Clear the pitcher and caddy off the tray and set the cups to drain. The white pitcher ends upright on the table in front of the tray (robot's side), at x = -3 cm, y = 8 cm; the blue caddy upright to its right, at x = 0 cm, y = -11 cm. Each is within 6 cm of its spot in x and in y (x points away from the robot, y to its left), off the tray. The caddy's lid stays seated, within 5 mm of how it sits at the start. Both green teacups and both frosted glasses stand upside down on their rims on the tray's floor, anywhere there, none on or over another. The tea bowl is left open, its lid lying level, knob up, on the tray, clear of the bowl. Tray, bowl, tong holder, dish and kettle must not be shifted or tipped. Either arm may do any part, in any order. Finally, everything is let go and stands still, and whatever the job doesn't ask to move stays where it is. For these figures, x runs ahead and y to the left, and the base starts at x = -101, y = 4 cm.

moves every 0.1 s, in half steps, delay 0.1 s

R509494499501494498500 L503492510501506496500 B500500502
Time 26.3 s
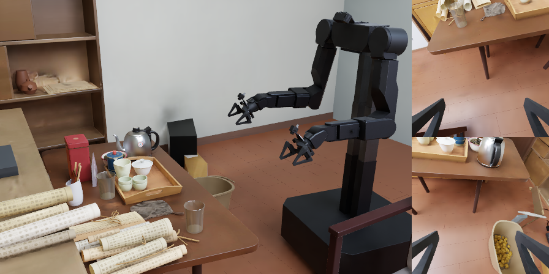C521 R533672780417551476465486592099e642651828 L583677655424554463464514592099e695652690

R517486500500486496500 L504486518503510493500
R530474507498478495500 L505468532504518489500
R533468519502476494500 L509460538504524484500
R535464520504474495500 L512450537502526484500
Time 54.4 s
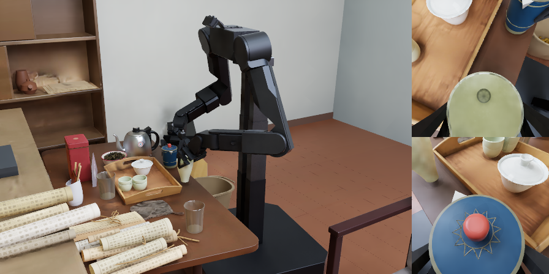C521 R457699720480556420403500525069e515637806 L477691676454581536564502577073e565643618

R497506503500500500531 L507518494
R500510506503500499524 L504512495498500499528
R503510510503500497505 L503510497498500499528
R509502527 L506510496499500497521
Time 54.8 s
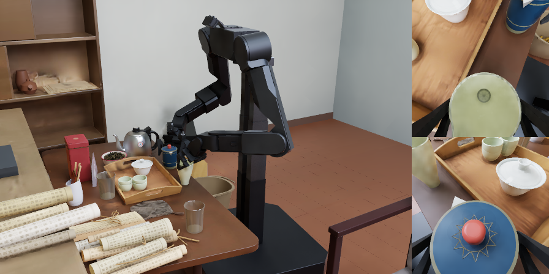C521 R456698720480555419403500524098e514637806 L477692676454581536564502577087e565643618

R511492545505500498500 L506510496
R517476562 L518498487498498495500
R515464574506500500500 L527484478498498495500
R510448559508498501500 L527454480
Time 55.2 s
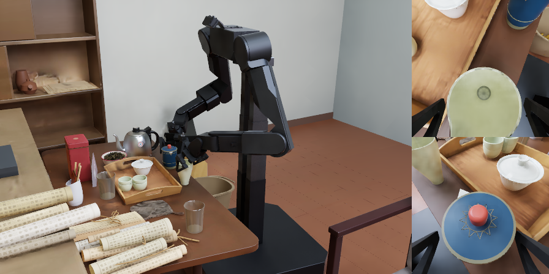C521 R458696725481556420403501524099e516634810 L478692676456582535564501577099e565643617

R504434540510494502500 L527436474
R484412503514490503488 L503424475501488503500
R466400477518488504488 L485420484504478501500
R452410457512486509484 L467440475504476501495
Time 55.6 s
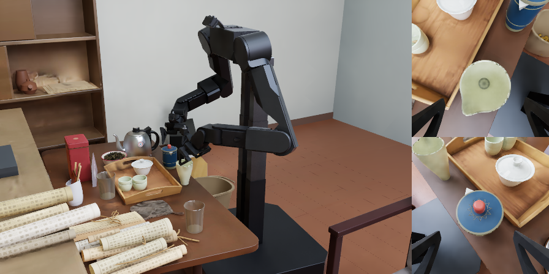C521 R459685730486565425402503522090e516629816 L480682671456584532560500580099e568641615

R447426454510488508492 L451456467503476503495
R459450461512490502495 L444470451499476502500
R479472477507492503500 L456476462499486504500
R469474474507492503492 L458486463499486504500
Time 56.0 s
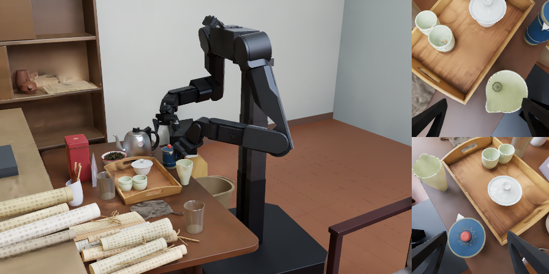C521 R450673721489570430401499515077e504632813 L472675665452584525547500588094e565642617

R463478467513492499492 L457498454501482498500
R447468454510492502495 L444496445501480498500
R445474454510494502493 L441496440498478499494
R455484453511494498493 L445500441501474498494
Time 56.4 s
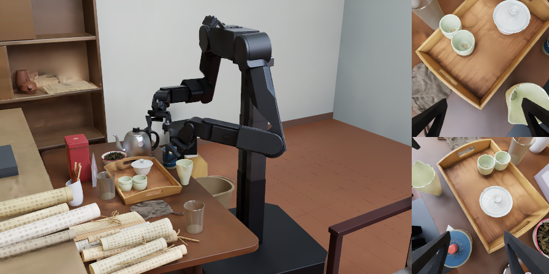C521 R442667715492576435401498510068e491634807 L464674657450584520537501593093e560643617

R458482448510492497500 L447502442501474498500
R451482448509492499493 L445500441501476498500
R449488449510494497493 L446500439501476496500
R451490450510496497500 L445500441501476496500
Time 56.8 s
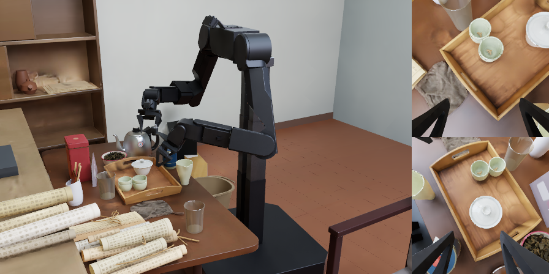C521 R433664705495581441400498505057e476635798 L454674646449585511522500598088e553645618

R456508452514494497491 L445502441501474498495
R462524454517490496491 L446502439499474497495
R475526469512492496495 L465504457499482497500
R490542488505498498500e478490490 L474500467501488498500
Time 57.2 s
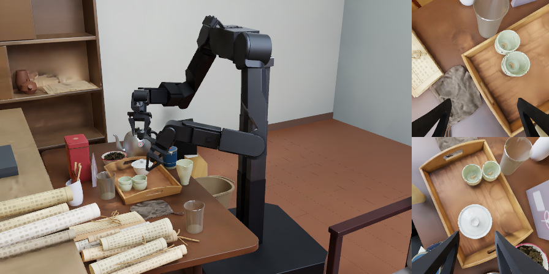C521 R425664695499586449400499499045e465635787 L444674637449586503506500600083e544646619

R504558501e498496506 L481502471501488498500
R508554512506500496500 L482500474500490500500
R502544518506502496500 L489496485
R506544513 L499500491
